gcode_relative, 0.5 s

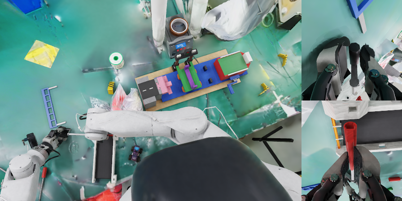R 307 222 79, -4 14 -99, -96 27 8, 6. L 379 414 22, 59 -43 -68, 67 -20 71, 14. Camera 193 25 1044, 21 -5 -98, -25 -97 0

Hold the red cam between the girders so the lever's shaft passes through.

T1 G91 G1 X0.8 Y1.8 Z-7.6 A7.1 B-1.7 C0.1 S0.0
T2 G91 G1 X0.0 Y0.0 Z0.0 A0.0 B0.0 C0.0 S0.0
